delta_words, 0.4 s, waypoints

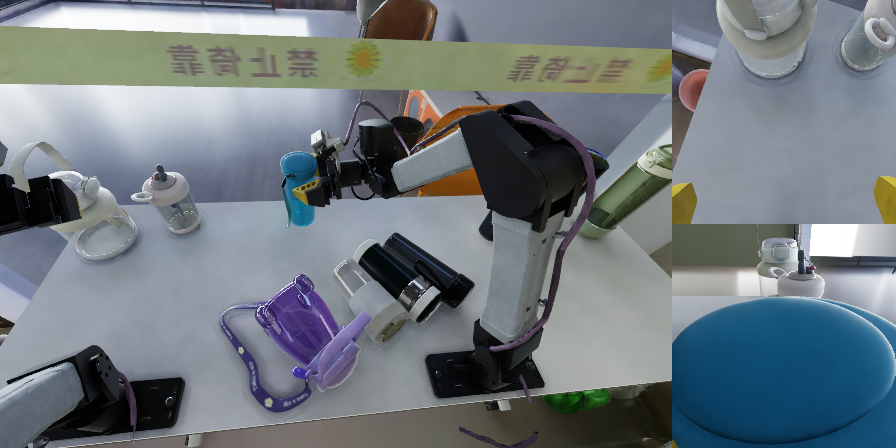R -60 393 457, -98 14 -11, -11 -3 99, 65. L -408 306 241, -21 87 44, 90 0 44, 93. Camera 542, 4 76 65, 100 -5 0

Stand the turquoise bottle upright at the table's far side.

R right 1 down 28 away 2 tipnear 1 cw 1 tipright 1 close 41 L right 0 tipaway 0 open 1
